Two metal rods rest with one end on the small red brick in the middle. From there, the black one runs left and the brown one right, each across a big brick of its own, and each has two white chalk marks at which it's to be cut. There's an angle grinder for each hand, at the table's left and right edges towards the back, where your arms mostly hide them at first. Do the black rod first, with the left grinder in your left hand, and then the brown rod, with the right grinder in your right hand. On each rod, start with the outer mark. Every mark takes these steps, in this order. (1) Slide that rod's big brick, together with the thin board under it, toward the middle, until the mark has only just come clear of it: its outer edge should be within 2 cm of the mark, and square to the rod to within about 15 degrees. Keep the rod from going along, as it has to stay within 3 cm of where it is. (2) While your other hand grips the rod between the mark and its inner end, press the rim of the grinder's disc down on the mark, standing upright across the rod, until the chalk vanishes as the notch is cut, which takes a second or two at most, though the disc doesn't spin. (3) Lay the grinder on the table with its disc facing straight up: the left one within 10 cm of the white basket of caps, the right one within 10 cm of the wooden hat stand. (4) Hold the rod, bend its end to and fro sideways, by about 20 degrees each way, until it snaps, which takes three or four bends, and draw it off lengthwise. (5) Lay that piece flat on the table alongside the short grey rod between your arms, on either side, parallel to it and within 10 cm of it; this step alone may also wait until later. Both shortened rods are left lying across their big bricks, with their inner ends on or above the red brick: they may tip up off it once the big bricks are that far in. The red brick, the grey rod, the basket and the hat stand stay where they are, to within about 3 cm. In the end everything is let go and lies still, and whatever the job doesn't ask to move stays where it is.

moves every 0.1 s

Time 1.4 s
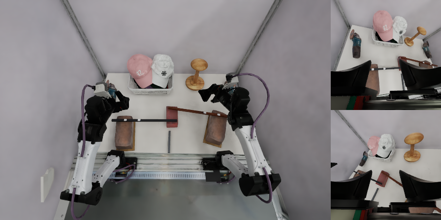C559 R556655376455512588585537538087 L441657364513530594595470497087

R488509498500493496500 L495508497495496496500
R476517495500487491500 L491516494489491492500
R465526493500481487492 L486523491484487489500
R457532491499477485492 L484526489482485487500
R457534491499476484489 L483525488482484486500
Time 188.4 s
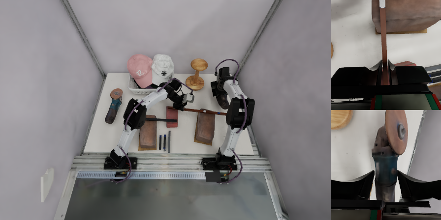C559 R602718413524585546596471504072 L533720384570569483478500403014

R524435540532500478490 L497505499
R522426538530502483490 L497506499
R522423536530504484490 L497506499
R521426532528504486490 L497505499
R520428528526504486490 L497505499
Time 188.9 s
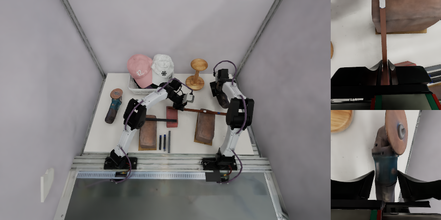C559 R603717416527581553594465506072 L533720384570569483478500403014

R519432527525505488490 L497505499
R519440531528503483490 L497506499
R519458536531501479490 L497505499
R517478539531499476490 L497506499
R513500535530497475490 L497505499
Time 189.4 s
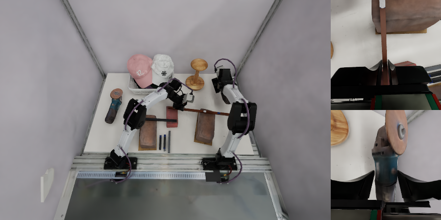C559 R607706420538562568586448500072 L533720384570569483478500403014

R510511533528496475490 L497505499
R509510530528497478490 L497505499
R509502532528498481490 L497505499
R510496535528501486490 L497506499
R510499534526503490490 L497505499
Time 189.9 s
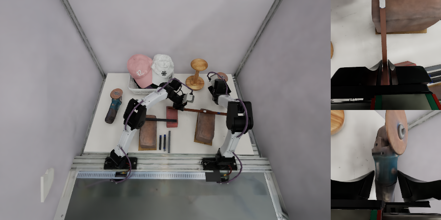C559 R608717422541548577575433501072 L533720384570569483478500403014

R506511523517503494490 L497505499
R503525511508502497490 L497505499
R500536502500501499490 L497505499
R498544496496500500490 L497506499
R497549492492500501490 L497505499
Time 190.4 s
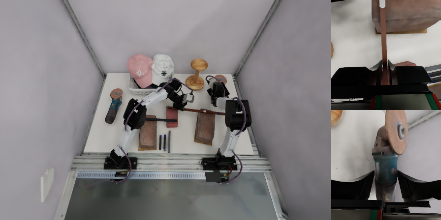C559 R608724420542549576573432503072 L533720384570569483478500403014

R496553488490500502490 L497505499
R494556483487499503514 L497505499
R493559480486499504513 L497505499
R492559479486499504512 L497505499
R490562475482499510500 L497506499
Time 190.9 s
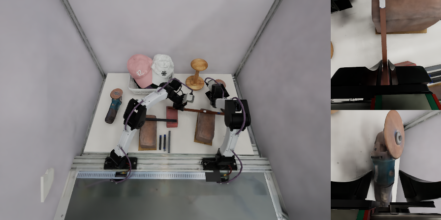C559 R607728418542552574573432506084 L533720384570569483478500403014

R489563472480498515500 L497505499
R486556469479498518500 L497505499
R482551465479498519500 L497505499
R476544460476496517500 L497506499
R479560457472497514500 L497505499
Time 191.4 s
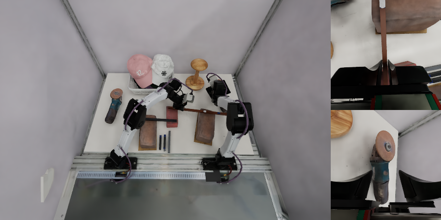C559 R604715420537549579578437503084 L533720384570569483478500403014

R484576458469497512500 L497505499
R487590460468497510500 L497505499
R487598460468497510500 L497506499
R488596461469497509500 L497506499
R488594463470497509500 L497505499
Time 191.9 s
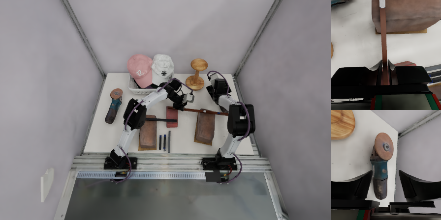C559 R603714418535552578580440504084 L533720384570569483478500403014

R490592463471498508500 L497505499
R492586466472498506500 L497505499
R495571472476499504500 L497505499
R491537476481497502500 L497505499
R487508480482491502500 L497506499
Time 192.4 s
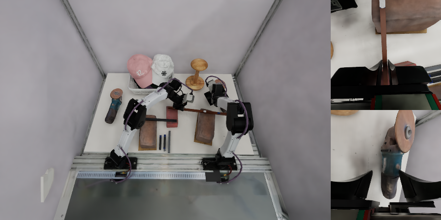C559 R601727412531565570583446514084 L533720384570569483478500403014

R482496477477485503500 L497505499
R480486472474480505500 L497505499
R480478468474476505500 L497505499
R487474466477474504495 L497505499
R495471466480473503495 L497505499
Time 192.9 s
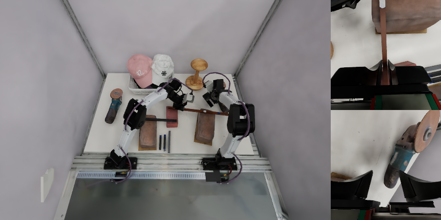C559 R593723404511583554580460545081 L533720384570569483478500403014

R503473462482472502490 L497505499
R510476459483472502493 L497505499
R511477456483471502488 L497505499
R509476456484470502492 L497506499
R508475456485470503488 L497506499
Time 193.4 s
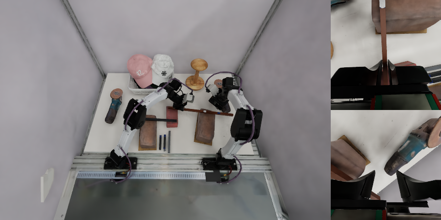C559 R597717390494593537564475572066 L533720384570569483478500403014

R508475455486469503492 L497505499
R508476456486471503488 L497505499
R507478460488473503492 L497506499
R505480466489476503494 L497505499
R502485475493481503500 L497505499
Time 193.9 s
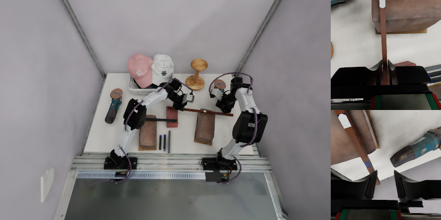C559 R600710379483596521543488589052 L533720384570569483478500403014

R502486477493484502493 L497505499
R502489476493487502493 L497505499
R503489475492488502495 L497505499
R504489475492490502500 L497505499
R503490474492491502500 L497505499
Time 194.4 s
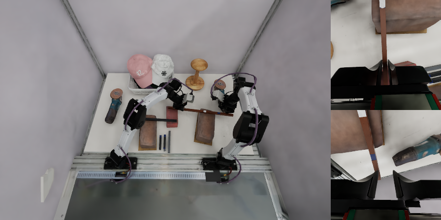C559 R601708374479597514532493594045 L533720384570569483478500403014

R503490476492491502500 L497505499
R503489482495491501500 L497505499
R503488486497491501500 L497505499
R503490490498493501500 L497506499
R502491492499495501500 L497505499
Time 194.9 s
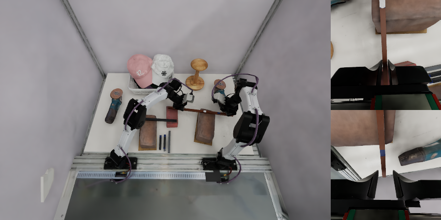C559 R601708369477597507526499597045 L533720384570569483478500403014

R502491495500496501500 L497505499
R502491496500497501500 L497506499
R502491497 L497505499
R502491497 L497505499
R501493497 L497505499
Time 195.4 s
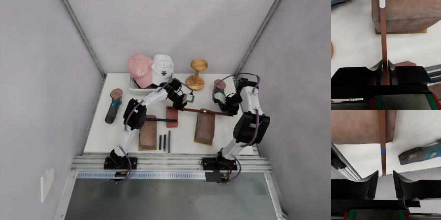C559 R602706369477597507524499597045 L533720384570569483478500403014

R500496497 L497505499
R499498498 L497506499
L497505499
L497505499
L497505499
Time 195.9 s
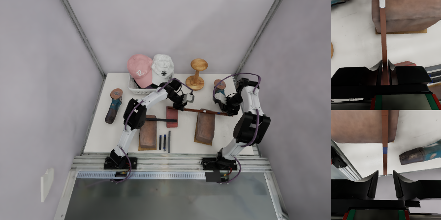C559 R602705368476597506523500597045 L533720384570569483478500403014

L497505499
R500511500501501500491 L497505499
R499523499501501501491 L497505499
R499528499501501501487 L497506499
R500529500501501501493 L497505499
R502520505502501500465 L497506499
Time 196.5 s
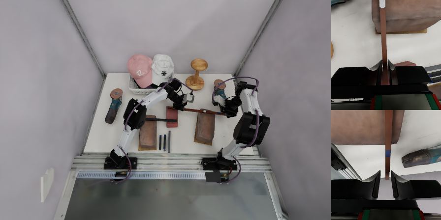C559 R601711366475597505523501597026 L533720384570569483478500403014

R502513506502501500469 L497505499
R501508505502501500479 L497505499
R500508500500501500487 L497505499
R500508500500501500487 L497505499
R500508500499501500487 L497505499
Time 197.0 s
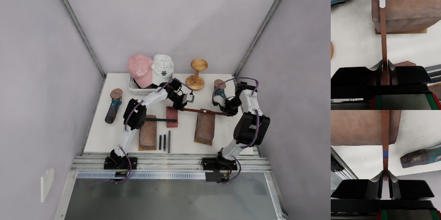C559 R601712368475597508523498597014 L533720384570569484478500403014

R501505503498493500490 L497505499
R501503506497485500490 L497505499
R501502509496478501490 L497505499
R501503511495473501490 L497505499
R500503512496469500490 L497506499
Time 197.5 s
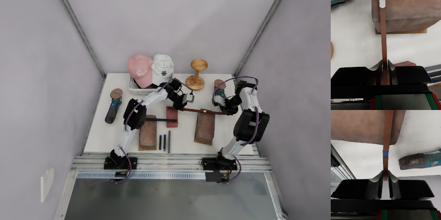C559 R602712370473596502510501599014 L533720384570569484478500403014

R499503513496467500490 L497505499
R500502510498474499490 L497505499
R501502507498480499490 L497505499
R501502501500494498490 L497506499
R501502497500504498490 L497505499
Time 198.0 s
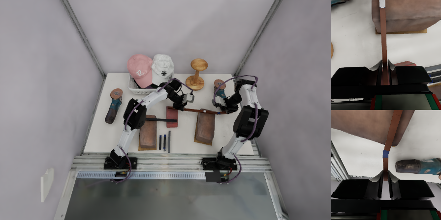C559 R602712372472596496494502600014 L533720384570569484478500403014

R501502494501513497490 L497505499
R501502491502520497490 L497505499
R500502490502524498490 L497505499
R499502489501527499490 L497505499
R498503488500529500490 L497505499
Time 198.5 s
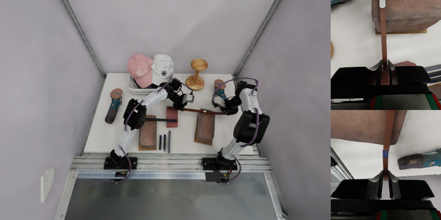C559 R602712369475597506513497599014 L533720384570569484478500403014

R497503488500531500490 L497505499
R496503488500532500490 L497505499
R496503488500532501490 L497505499
R495503489500533501490 L497505499
R495503489500533500490 L497505499
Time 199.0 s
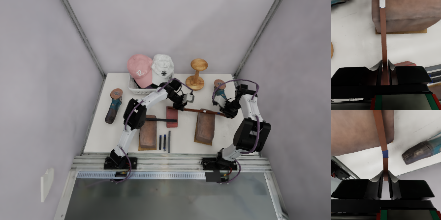C559 R600712365478596518544493590014 L533720384570569484478500403014

R496503492499525500490 L497506499
R498502495498518500490 L497505499
R501502500496504499490 L497505499
R503502502495493499490 L497505499
R505501505494484499490 L497505499
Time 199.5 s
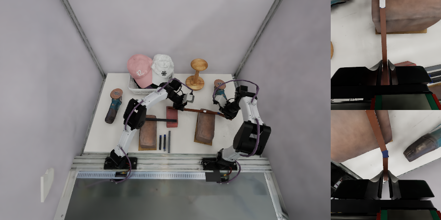C559 R600712364479596520553494585014 L533720384570569484478500403014

R506501509494478499490 L497505499
R505502510495473499490 L497506499
R504502510495470500490 L497505499
R503503510495469500490 L497505499
R503503511496468500490 L497505499
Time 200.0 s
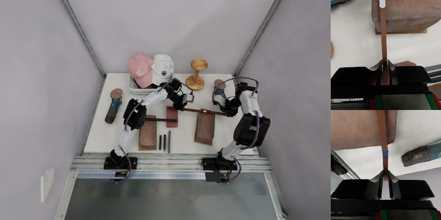C559 R601712367475597509529499596014 L533720384570569484478500403014

R502503511496468500490 L497505499
R501503512496467500490 L497505499
R500503513496467500490 L497505499
R500503513496466500490 L497505499
R501503510498473499490 L497505499
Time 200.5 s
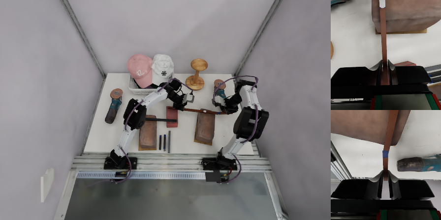C559 R602712371472596498499502600014 L533720384570569484478500403014

R501503507498481499490 L497505499
R501502501500494498490 L497505499
R502502497500504497490 L497505499
R501502494501513497490 L497505499
R501502491502519497490 L497505499
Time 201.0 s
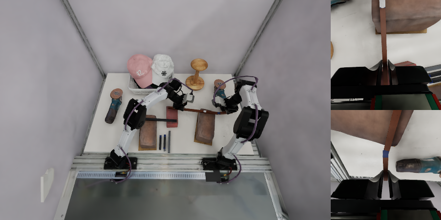C559 R602712371473596499498500600014 L533720384570569484478500403014

R501502489501524498490 L497505499
R499503489500527499490 L497505499
R498503488500530499490 L497505499
R497503488500531500490 L497506499
R496503488500532500490 L497505499
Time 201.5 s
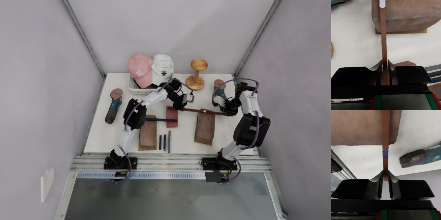C559 R601712367476596511525495597014 L533720384570569484478500403014

R496503488500532500490 L497505499
R495503489500532500490 L497505499
R495503489500533500490 L497505499
R497503492499525500490 L497505499
R499502495498517499490 L497505499
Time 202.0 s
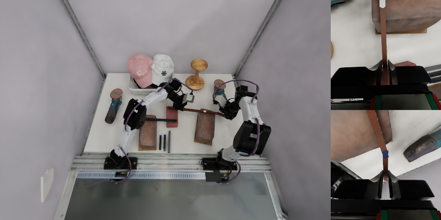C559 R600712364479596521554494584014 L533720384570569484478500403014

R505501496497506499490 L497505499
R510501494496500498490 L497505499
R510501494497498498490 L497505499
R512500495497496498490 L497505499
R514500494497496498490 L497505499
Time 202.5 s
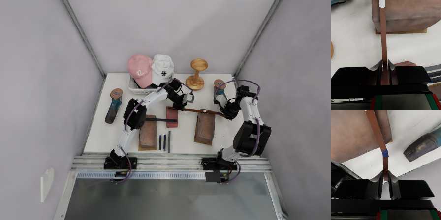C559 R600712364477595522555494583014 L533720384570569484478500403014

R516500494496495497490 L497505499
R518500493495495496490 L497505499
R516500494495494496490 L497505499
R514500495496494497490 L497505499
R511500497496496498490 L497505499
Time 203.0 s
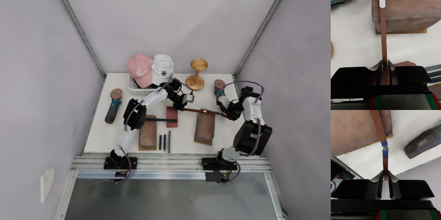C559 R604711362478595520552494585014 L533720384570569484478500403014

R508500498496497498490 L497505499
R505501499496498498490 L497505499
R504500500497498498490 L497505499
R504500500497498498490 L497505499
R504500500497498498490 L497505499
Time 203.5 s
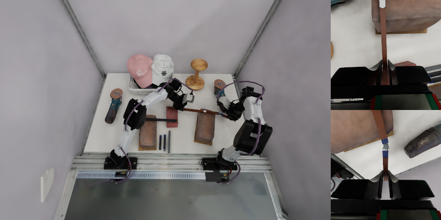C559 R605712361478596518550495586014 L533720384570569484478500403014

R504500500498499498490 L497505499
R502500500 L497506499
L497505499
L497505499
L497505499
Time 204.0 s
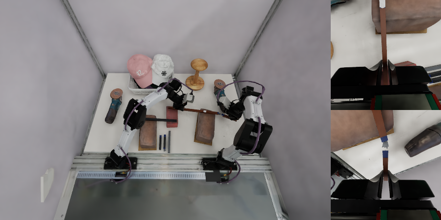C559 R606712361480596517550496587014 L533720384570569484478500403014

L497505499
L497505499
R507488499500503500490 L497505499
R515475497501506500490 L497505499
R501470492501511501490 L497505499
R484474484501516502490 L497505499
R475485481499514503490 L497505499
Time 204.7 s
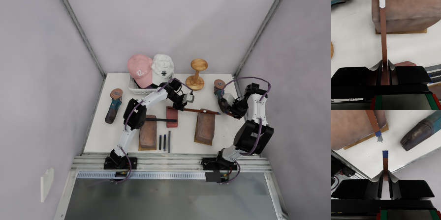C559 R608704361482596520557494582014 L533720384570569484478500403014

R464490478500514503490 L497505499
R460497477500515503490 L497505499
R454504475499516504490 L497505499
R466503483500514503490 L497505499
R468502486502515502490 L497505499
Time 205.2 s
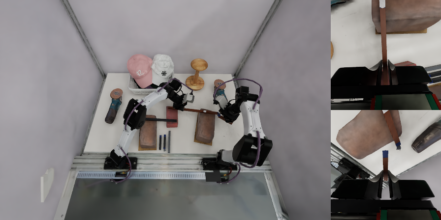C559 R594702353481596521567497574014 L533720384570569484478500403014

R467502487503517502490 L497505499
R459505484503518502490 L497505499
R469502489503515502490 L497505499
R470501491504517502490 L497505499
R469503491503518502490 L497505499
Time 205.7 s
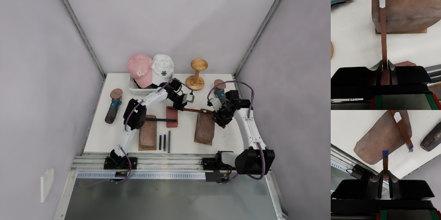C559 R581702347483596524576497565014 L533720384570569484478500403014

R460506487503518502490 L497505499
R470504491504515502490 L497505499
R471502492504518502490 L497506499
R470503492504520502490 L497505499
R461504489504521501490 L497505499
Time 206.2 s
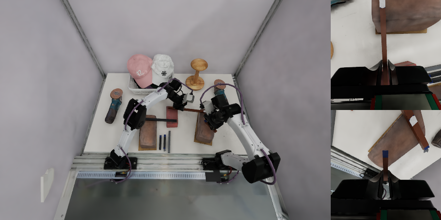C559 R568703341486596525583498555014 L533720384570569484478500403014

R470504492504517502490 L497505499
R471503493505520502490 L497505499
R470503493506522502490 L497505499
R461503489506522502490 L497505499
R469503494505518503490 L497505499
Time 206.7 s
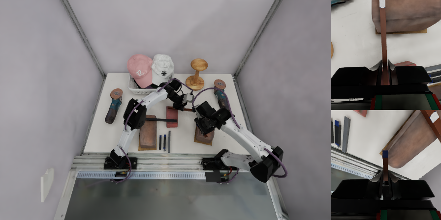C559 R554703334489595528589497545014 L533720384570569484478500403014

R471503496505521503490 L497505499
R468503497505522503490 L497505499
R458502493506522503490 L497505499
R465499497506518504490 L497505499
R466498498506520504490 L497505499
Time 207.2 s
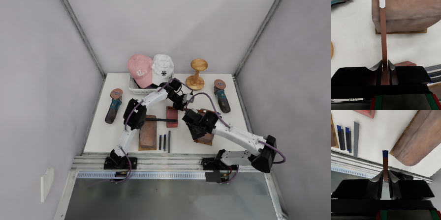C559 R542705328494595529596497529014 L533720384570569484478500403014

R465498497507522504490 L497505499
R457498492507521503490 L497505499
R468500493505517503490 L497505499
R473508496505519503490 L497505499
R474514498506521503490 L497505499
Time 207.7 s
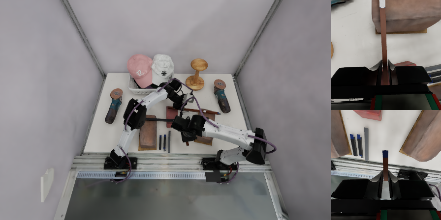C559 R530706324498595532599498513014 L533720384570569484478500403014

R476513499506517502490 L497505499
R478524503505514502490 L497505499
R483528510506512504490 L497505499
R487531513507509505490 L497505499
R491535511506507503490 L497505499
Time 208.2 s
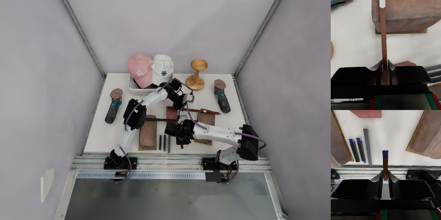C559 R525716323503595532600497501014 L533720384570569484478500403014

R493531511505506503490 L497505499
R492525512505505503490 L497505499
R494521512505505503490 L497505499
R496518511505504502490 L497505499
R498516510505504502490 L497505499
